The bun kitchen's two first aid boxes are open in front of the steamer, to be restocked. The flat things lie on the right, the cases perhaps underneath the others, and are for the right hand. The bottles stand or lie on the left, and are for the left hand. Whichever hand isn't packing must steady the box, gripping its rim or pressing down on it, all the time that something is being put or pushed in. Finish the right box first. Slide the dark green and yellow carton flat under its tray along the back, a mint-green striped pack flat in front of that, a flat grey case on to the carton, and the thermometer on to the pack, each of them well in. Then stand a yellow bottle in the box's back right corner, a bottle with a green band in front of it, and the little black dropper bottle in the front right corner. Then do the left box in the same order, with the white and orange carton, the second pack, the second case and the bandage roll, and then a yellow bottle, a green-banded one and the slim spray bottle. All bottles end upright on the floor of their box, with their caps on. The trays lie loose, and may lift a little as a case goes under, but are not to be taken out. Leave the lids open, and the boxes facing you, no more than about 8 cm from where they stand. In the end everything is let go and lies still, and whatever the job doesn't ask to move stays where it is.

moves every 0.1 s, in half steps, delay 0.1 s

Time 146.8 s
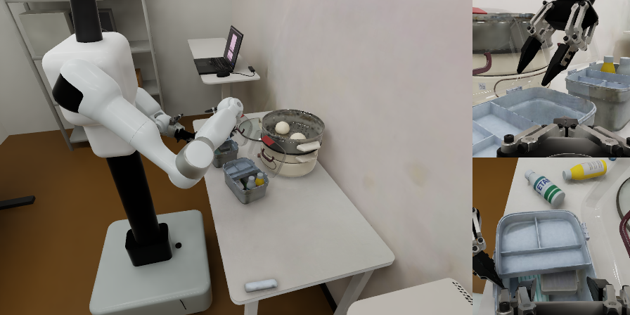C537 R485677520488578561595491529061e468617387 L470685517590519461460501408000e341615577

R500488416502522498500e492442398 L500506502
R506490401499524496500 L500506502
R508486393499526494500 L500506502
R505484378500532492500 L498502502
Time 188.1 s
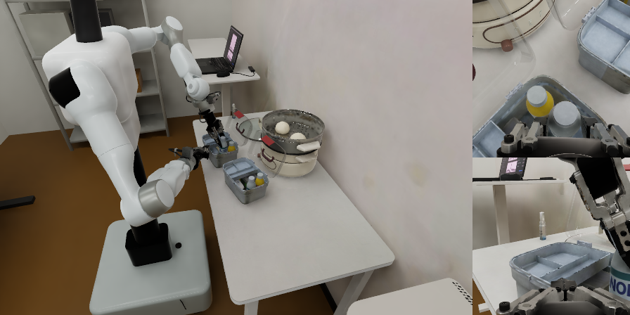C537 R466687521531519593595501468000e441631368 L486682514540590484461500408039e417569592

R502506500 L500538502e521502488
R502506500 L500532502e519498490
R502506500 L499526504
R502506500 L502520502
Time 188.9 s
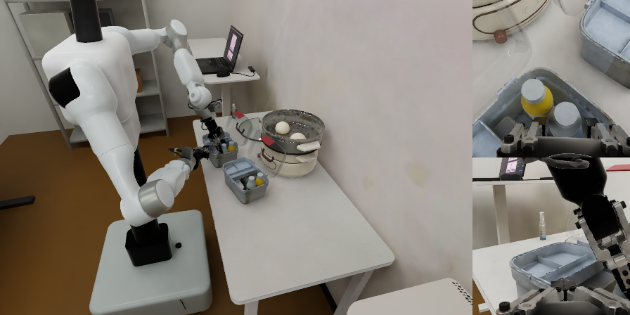C537 R466687521531519593595501468000e441631368 L487690514539591483461500408044e422571589

R502506500 L496504501
R502506500 L496504501
R502506500 L496504501
R502506500 L496504501
R502506500 L498502502
R502506500
R502506500
R502506500
R502506500
R502506500
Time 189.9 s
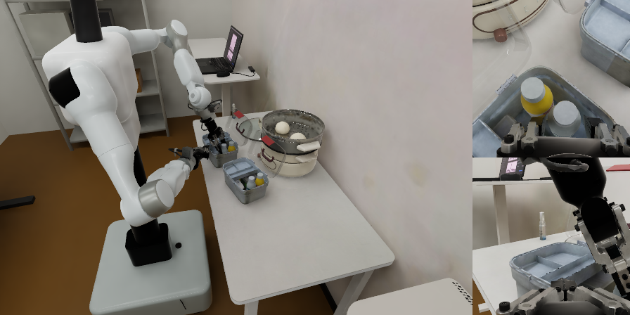C537 R466687521531519593595501468000e441631368 L486691514539591484461500408047e422571589

R502506500
R502506500
R502506500 L496486501
R502506500 L493470503
R502506500 L495450503
R502506500 L495440503
R502506500 L494424501
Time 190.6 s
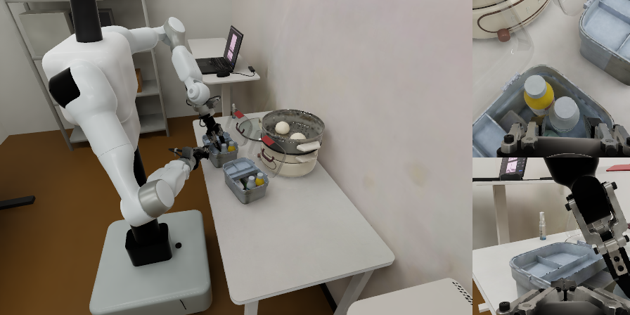C537 R466687521531519593595501468000e441631368 L484686515538591484461500408047e420569591

R502506500 L491414502
R502506500 L491430539498498498500
R502506500 L489452577500496500500e415460530
R502506500 L486470610502494502500e403466529
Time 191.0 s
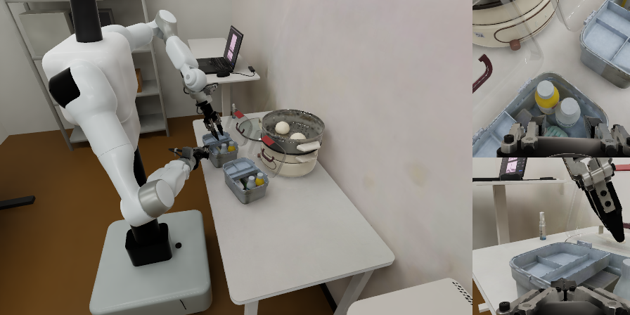C537 R466687521531519593595501468000e441631368 L481671521538591484462500408047e408562596

R502506500 L490472617502494500500
R502506500 L492480619502492500500
R502506500 L495482614502494500500
R500502500 L501486615502494500500
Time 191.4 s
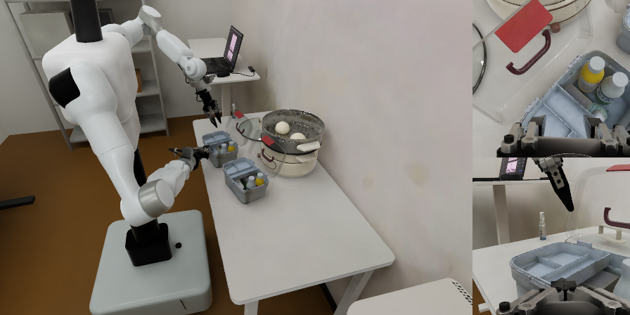C537 R466687521531519593595501468000e441631368 L478667543537592486464500407047e388558601

R500500500 L505488616502494500500e455470500
L507492623504494501500
L512492630504492501500
L513498632502492500500
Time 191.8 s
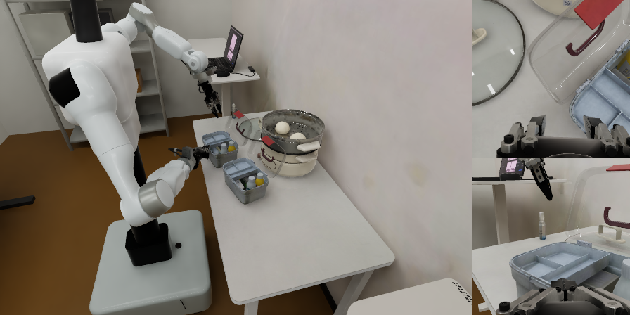C537 R466687521532519593595501468000e441631368 L478665566536593488467500406047e378556601

L517500635
L521504636502494500500
L525504635502494502500e542468495
L525508635e557466492
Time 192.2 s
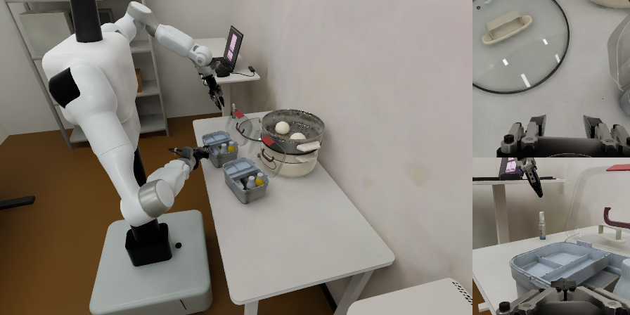C537 R466687521532519593595501468000e441631368 L481666591535593488469500405047e378554601

L520512638503496503500
L519516635505494503500
L521516632503496503500
L522514620502496500500
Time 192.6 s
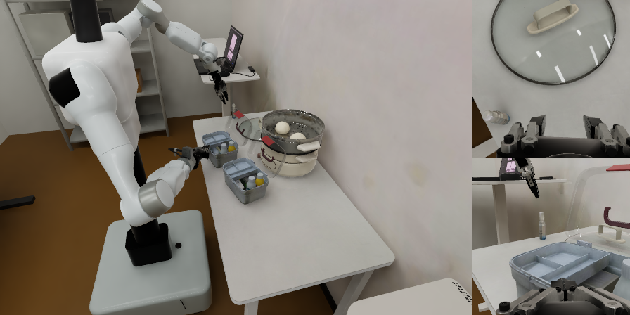C537 R466687521532519593595501468000e441631368 L485669615533594489470500404047e391551599

L521512615504496501500
L518510594
L517506580504496501500
L512504558
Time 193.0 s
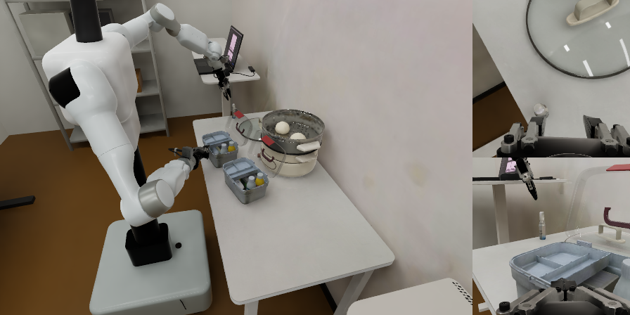C537 R466687521532519593595501468000e441631368 L488672633532594490471500404047e403554597

L511502541
L508498520
L506496508
L504496499
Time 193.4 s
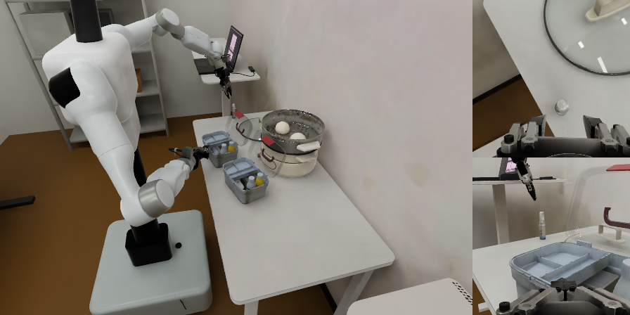C537 R466687521532519593595501468000e441631368 L489673642532594492473501404047e409559596

L504496499
L504496499
L504496499
L504498499
L504498501
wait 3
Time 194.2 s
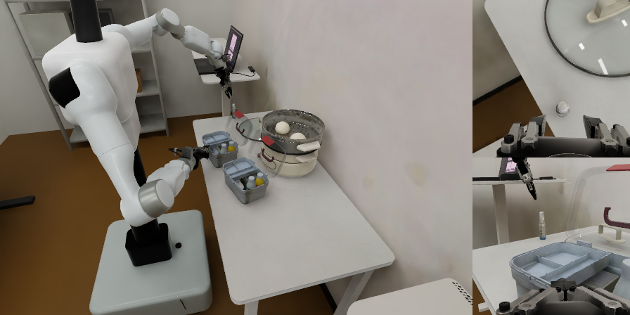C537 R466687521532519593595501468000e441631368 L490673642532594492473501404047e409559595

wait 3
L504514499
L508530500
L513552499
L516564500500500498500
L515562499
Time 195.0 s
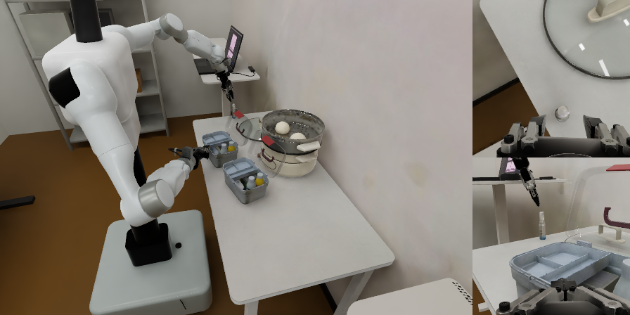C537 R466687521532519593595501468000e441631368 L492678641533594491473501404047e413563594

L511554505
L509536504
L505524503
L501510504502498500462
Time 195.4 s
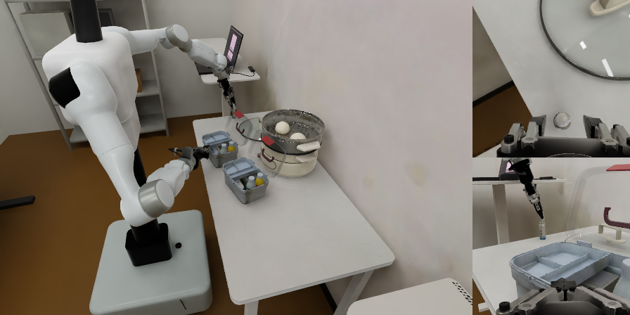C537 R466687521532519593595501468000e441631368 L495689640533594491472501404047e418574591

L500504502502500500462
L500500500500500500473
L500498502500500500490
L499498504500500500490
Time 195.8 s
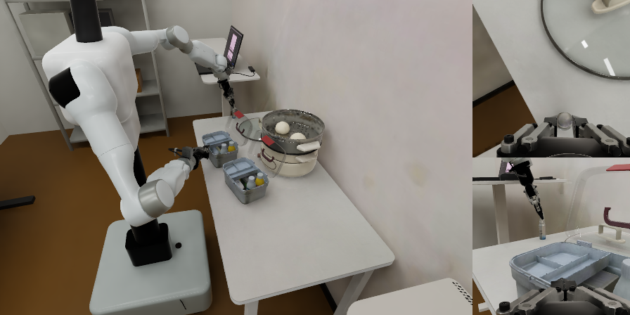C537 R466687521532519593595501468000e441631368 L495691640533594492473501404019e419575591

L500500502500500500491
hold
hold
hold
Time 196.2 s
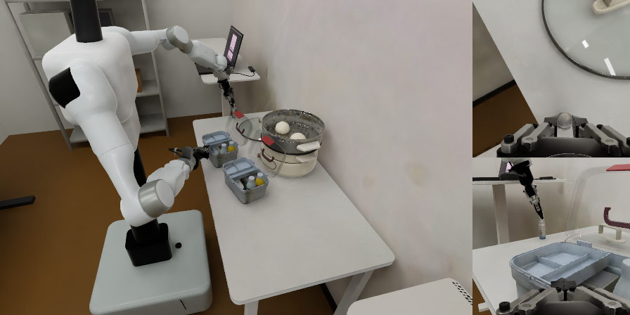C537 R466687521532519593595501468000e441631368 L495690641533594492473501404019e418574591

R500502500 L500484500502496498490
R502504500 L500468500505492497490
R502504500 L494456488503490497490
R502506500 L491454475503488497490
R502506500 L488452462503488497490
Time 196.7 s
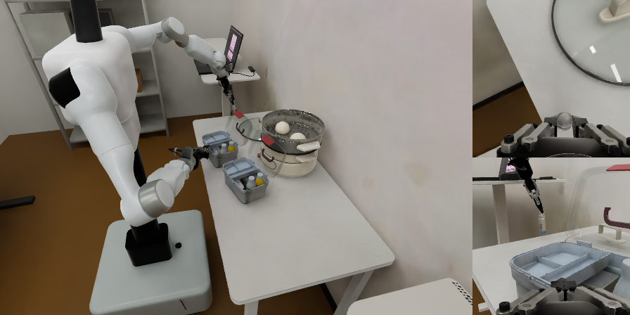C537 R466687521532519593595501468000e441631368 L495685641536593497478505403019e414567594

R502506500 L486452452501490496490
R502506500 L482456434499490496490
R502506500 L477460421500488498490
R502506500 L473464404498490500490
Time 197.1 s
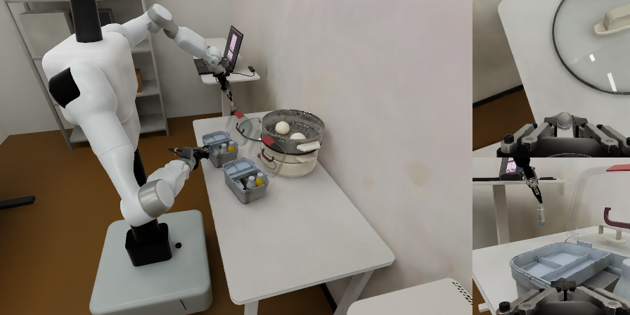C537 R466687521532519593595501468000e441631368 L491674633538592505490509401019e398556598

R502506500 L473464393496492499490
R502506500 L470468387498490500490
R502506500 L470470378498490500490
R502506500 L472472371496492501490
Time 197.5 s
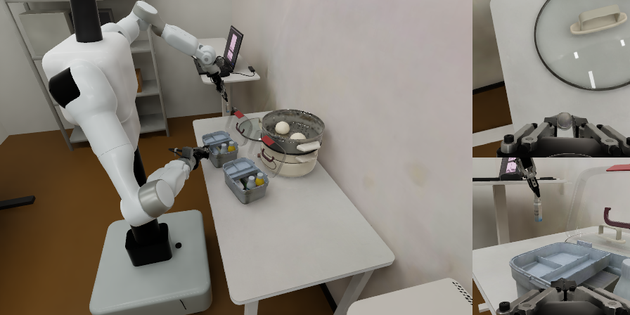C537 R466687521532519593595501468000e441631368 L485668615537592509500510401019e382554601

R502506500 L473472373497494503490
R502506500 L470478376499494506490e501470496
R502506500 L470482376497492505490
R502506500 L475484373497492505490
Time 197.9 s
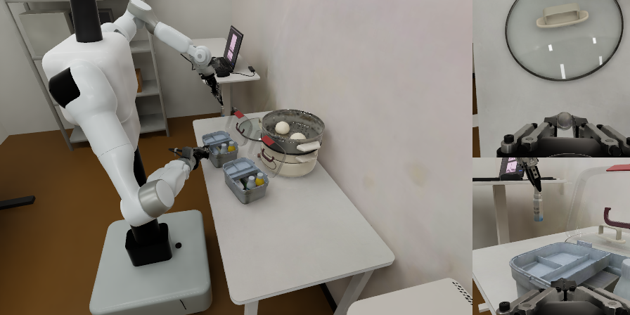C537 R466687521532519593595501468000e441632368 L479663591534593511508509401019e379551600

R502506500 L480484372497494505490
R502506500 L485488367497494503490e569450483
R502506500 L485496367498492502490e583452478
R502506500 L489502368498494502490
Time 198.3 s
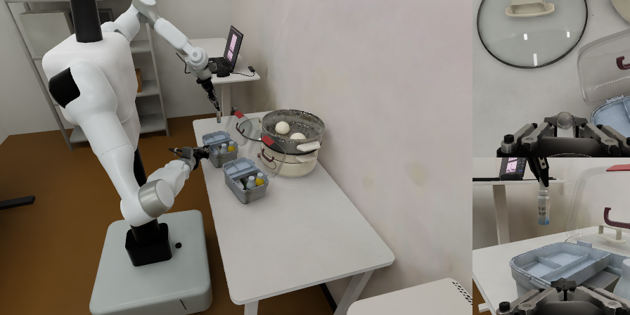C537 R466687521532519593595501468000e441632368 L476660566531594511516507402019e389544598

R502506500 L493506367496494501490
R502506500 L501508369497494497490
R502506500 L503512369497494497490e604524468
R502506500 L501516379496494499490e593542468
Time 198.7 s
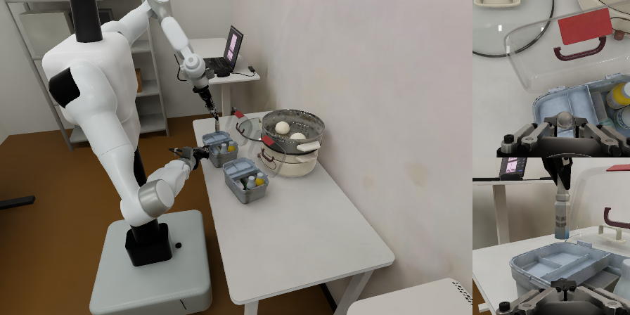C537 R466687521532519593595501468000e441632368 L476660543532594512522505403019e407539592

R502506500 L503516386494494499490
R502506500 L500514408496496499490
R502506500 L500512426496496499490e553546475
R502506500 L501510449e531552491
